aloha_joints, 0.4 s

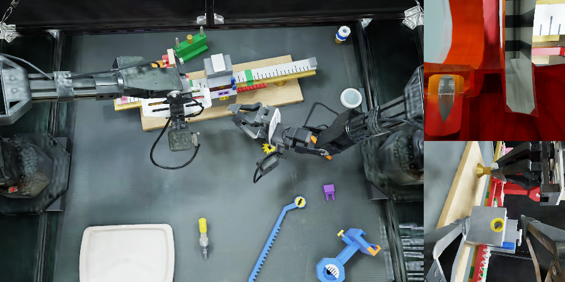R joints -6 15 57 -159 64 85, 113 -49 104, 40 89 -20, 11 18 98, 62. L joints 16 15 11 6 62 95, 133 84 83, 9 2 -100, 12 -99 -1, 11. Camera -171 13 885, 27 -1 -96, -3 -100 0
[0.277, 0.268, 0.195, 0.105, 1.087, 1.650, 0.17, -0.109, 0.265, 1.001, -2.779, 1.116, 1.489, 0.96]

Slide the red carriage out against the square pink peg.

[0.285, 0.271, 0.191, 0.109, 1.088, 1.647, 0.68, -0.109, 0.265, 1.001, -2.779, 1.116, 1.489, 0.97]
